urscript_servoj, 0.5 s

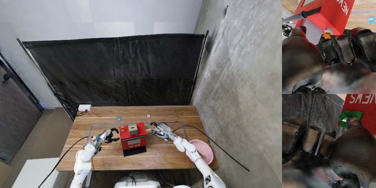R joints -52 -64 -18 -101 -28 30 -27, 550 -149 275, 36 80 -48, -70 -11 -71, 36, tips 2 -134 244, 2 -181 245, 13 -140 144, 30 -147 140, 45 -146 122. L joints 70 34 -17 -149 12 31 -48, 453 140 335, 12 -76 -64, 98 21 -6, 40, tips -43 133 240, -42 183 240, -17 145 148, 0 151 137, 18 158 128. Camera -85 -9 1340, 71 -4 -71, -5 -100 1
servoj([-0.9078, -1.1200, -0.3153, -1.7596, -0.4843, 0.5181, -0.4724]) # right
rq_move(157) # right
set_thumb([0.002, -0.134, 0.244]) # right
set_index([0.002, -0.181, 0.245]) # right
set_middle([0.013, -0.140, 0.144]) # right
set_ring([0.030, -0.147, 0.140]) # right
set_little([0.045, -0.146, 0.122]) # right
servoj([1.2291, 0.5904, -0.2991, -2.6056, 0.2078, 0.5370, -0.8427]) # left
rq_move(147) # left
set_thumb([-0.043, 0.133, 0.240]) # left
set_index([-0.042, 0.183, 0.240]) # left
set_middle([-0.017, 0.145, 0.148]) # left
set_ring([0.000, 0.151, 0.137]) # left
set_little([0.018, 0.158, 0.128]) # left

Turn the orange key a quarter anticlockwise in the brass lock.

rq_move(158) # right
set_index([0.002, -0.182, 0.245]) # right
servoj([0.9213, 0.7497, -0.1207, -2.5020, 0.2389, 0.6818, -0.8908]) # left
rq_move(139) # left
set_index([-0.042, 0.182, 0.240]) # left
